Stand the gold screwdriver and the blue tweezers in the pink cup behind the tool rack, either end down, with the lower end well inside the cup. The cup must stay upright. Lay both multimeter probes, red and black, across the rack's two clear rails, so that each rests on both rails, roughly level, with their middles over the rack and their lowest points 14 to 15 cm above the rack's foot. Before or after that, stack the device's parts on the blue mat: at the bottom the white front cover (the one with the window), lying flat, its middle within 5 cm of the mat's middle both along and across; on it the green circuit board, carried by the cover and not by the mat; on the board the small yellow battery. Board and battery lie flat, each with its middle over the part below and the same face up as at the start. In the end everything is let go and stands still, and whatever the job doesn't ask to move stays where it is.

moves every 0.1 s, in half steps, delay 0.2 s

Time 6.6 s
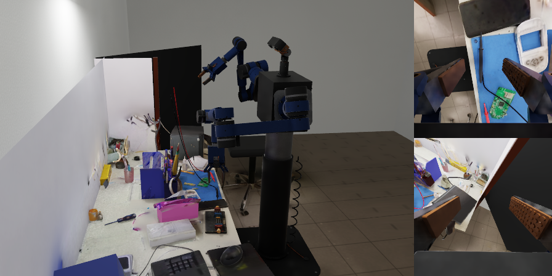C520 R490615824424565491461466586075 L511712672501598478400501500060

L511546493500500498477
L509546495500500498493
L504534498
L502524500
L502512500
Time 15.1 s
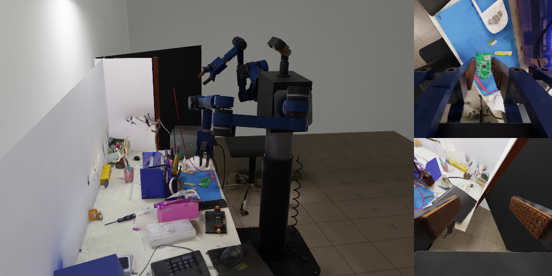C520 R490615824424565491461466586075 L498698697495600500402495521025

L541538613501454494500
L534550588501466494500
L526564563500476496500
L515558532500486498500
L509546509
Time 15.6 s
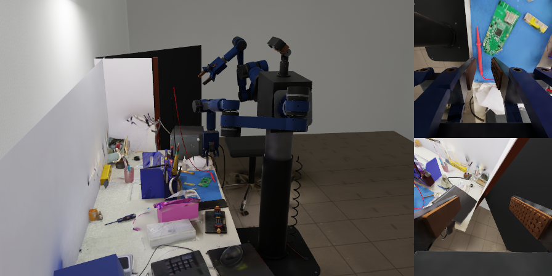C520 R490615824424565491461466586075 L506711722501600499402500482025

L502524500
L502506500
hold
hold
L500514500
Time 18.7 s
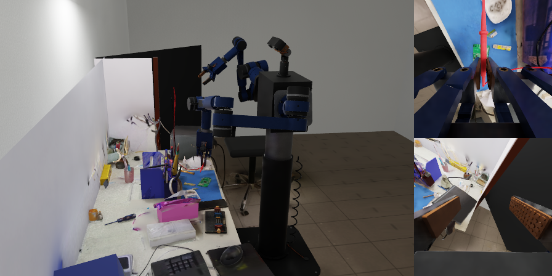C520 R490615824424565491461466586075 L494696695494600506403493523008

L448436398507538509492
L434442413507546509492
L419448428509554511492
L410460451509558513492
L406472471509560511492
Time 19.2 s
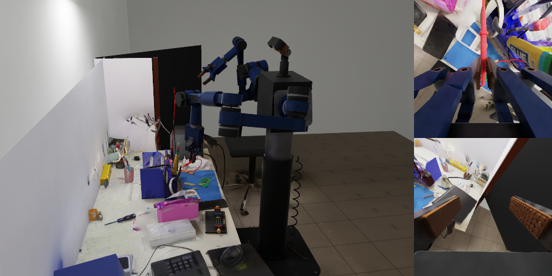C520 R490615824424565491461466586075 L477678668492598517428482567008

L407482489511558511492
L404488499511558511492
L408500521507554509492
L409512547507548509492
L441528571506526505492
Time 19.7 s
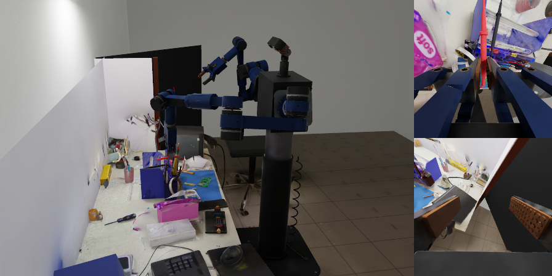C520 R490615824424565491461466586075 L453673665494595530475470592008

L470540583
L486548559
L493552531
L497538512
L502524504
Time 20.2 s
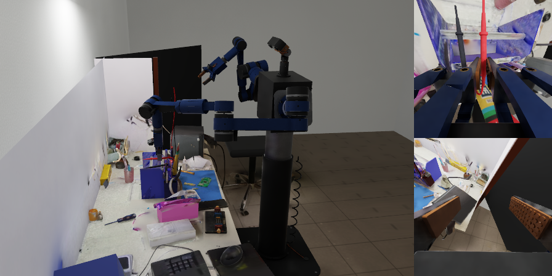C520 R490615824424565491461466586075 L441683681497594533491467594008

L502512502500500500514
L500502500500500500513
L500500500500500500511
hold
hold
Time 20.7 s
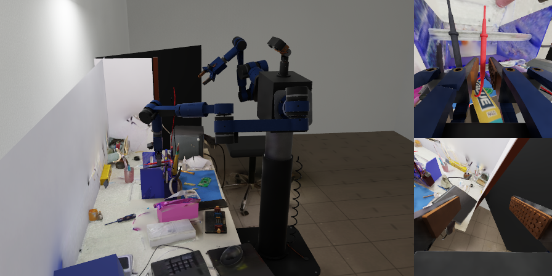C520 R490615824424565491461466586075 L441686682497594534491466594017

hold
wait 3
R498516484504490498500 L500480496
R497530470506480497500 L501460492
R497556451511470491495 L518448476498496500511
R492572433515460491495 L540444460498494500511
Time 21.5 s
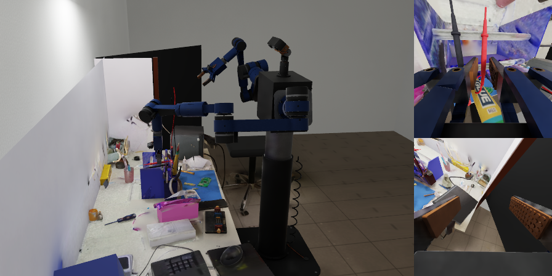C520 R489616821425565488456464582075 L441684681497594533491467594019

R499590430517456486492 L560458442498492500525
R499598426520454484495 L579476431498490498520
R501604424522452484492 L591490436496484498527
R503604424522450482495 L596500445494478495518
R502598420522448484492 L599522471493472493516
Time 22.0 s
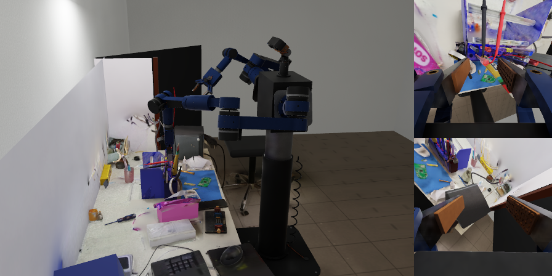C520 R485634801438572470425456550065 L457674668496595530482469593048

R500594414521446486495 L599542496491464493508
R498590413521446488492 L593554515489462493500
R497588409521446490495 L588560527489460493500
R497588409519446488492 L566556547489456491500
R497586409519444488495 L543550558487452489500
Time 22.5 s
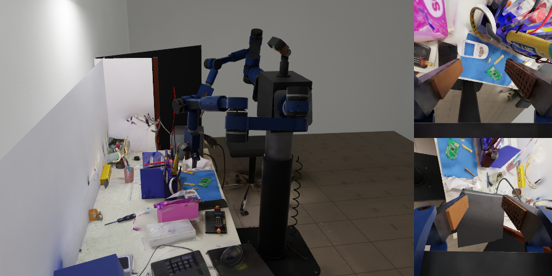C520 R483661777467586462408462493052 L485685666493598519445481581067

R497586409519446490492 L527538553489462491500
R497586411519448490495 L514526542492472495500
R499586411519446490492 L506512523496486498500
R497584409519446490495 L503502506
R497584411519448490493
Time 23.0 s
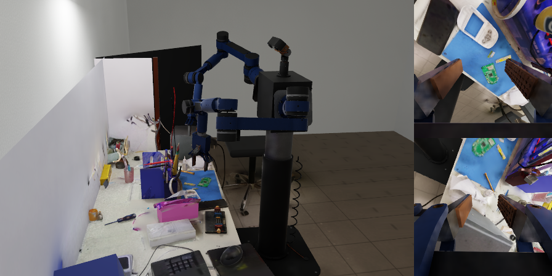C520 R480682756491594467419474447042 L491694677495599509421491561067

R497586409519448490495
R493586429513466491495
R491586449507482495500
R491566473502492498500
R493546485
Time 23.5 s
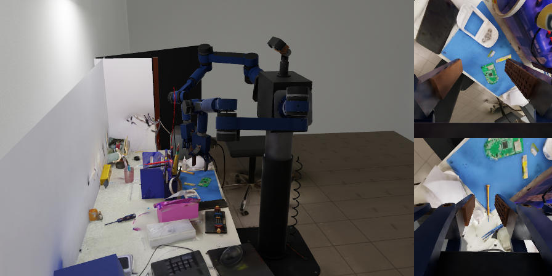C520 R476707735510598483448491415033 L491694677495600509421491560067

R496522496
R502506500
hold
hold
R499518494500500500495
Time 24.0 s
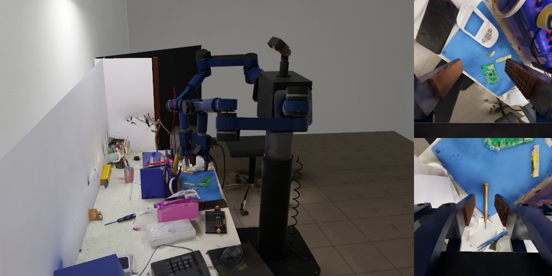C520 R475713734511598484448492415033 L491694677495600509421491560067

R497534490500500500495
R501540492
R503542494
R502530496
R502520498
R500510500
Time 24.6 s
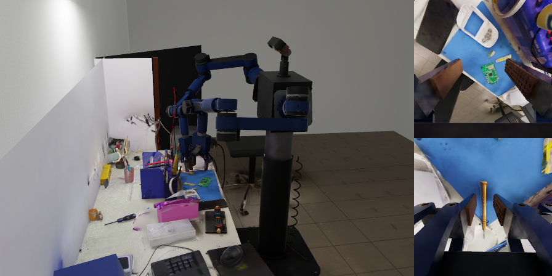C520 R475722732511598484448491415028 L491694677495600509421491560067

hold
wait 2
R500502500
R500504500
hold
R500504500
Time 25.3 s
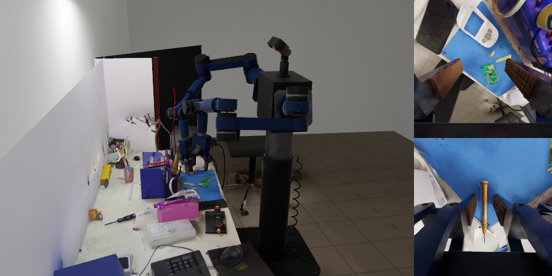C520 R475724732511598484448492415028 L491694677495600509421491560067

R500504500
R500504500
R500506500
hold
R500500500
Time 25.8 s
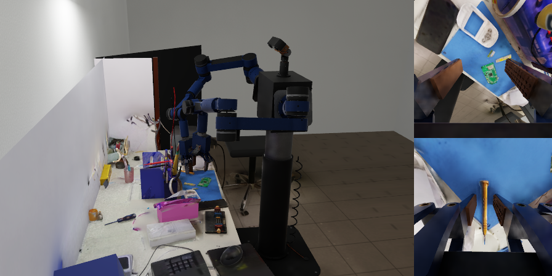C520 R475725732511598484448492415028 L491694677495600509421491560067

hold
R500498500
R500498500
R500496502
R500496502
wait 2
R498500498
R498500498500500500473
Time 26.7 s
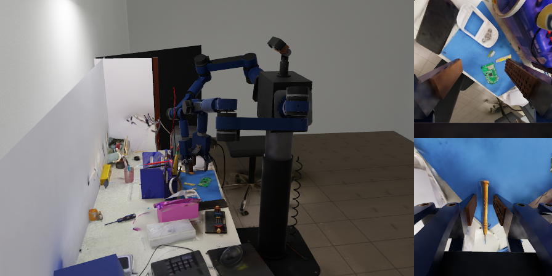C520 R475725732511598484448492415028 L491694677495600509421491560067

R500500498500500500473
R500500500500500500485
R500500500500500500491
R500500500500500500491
R500500500500500500491
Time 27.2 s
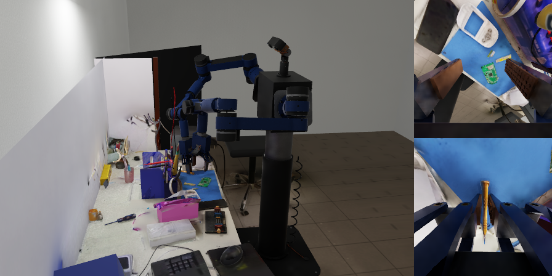C520 R475725732511598484448491415010 L491694677495600509421491560067

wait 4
R513494489500504500491
R528490477500510500491
R534494461500528500491
R531498449500546500491
R521500454500542500491
R507500465500536500491
R504504476500522500491
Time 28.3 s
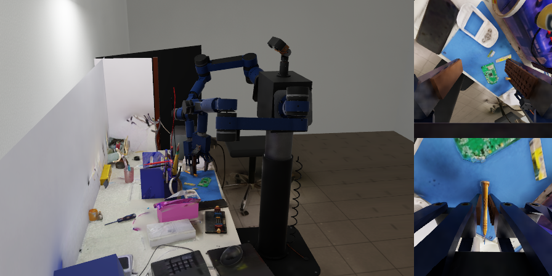C520 R482723723506598482427492432010 L491694677495600509421491560067

R508508485500506500491
R505504492500502500514
R500502498500500500511
R500500500500500500509
hold
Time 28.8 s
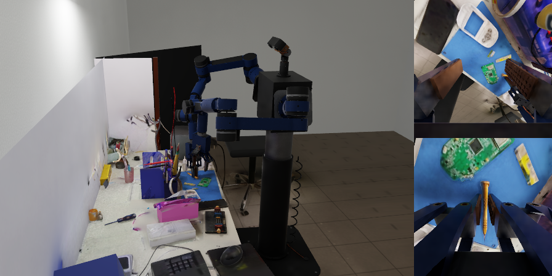C520 R483724718504598481418492443019 L491694677495600509421491560067

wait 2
R488498515491500489500
R477496532484500480500
R467498545482502474500
R465500549481502470500
R472504536488504481500
